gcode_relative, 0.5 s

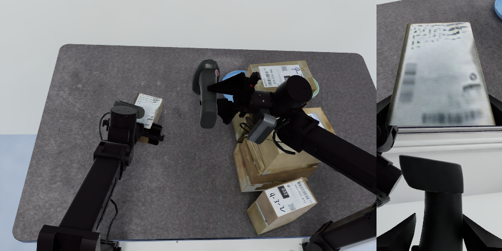R 278 55 411, 1 99 17, 4 -17 99, 47. L 368 207 169, 76 -27 -59, -34 -94 0, 73. Camera -116 189 911, 53 -14 -84, -8 -99 11

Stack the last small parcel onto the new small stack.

T1 G91 G1 X0.0 Y0.0 Z0.0 A0.0 B0.0 C0.0 S2.4
T2 G91 G1 X-23.7 Y-53.0 Z14.3 A-0.3 B0.2 C-8.1 S31.9
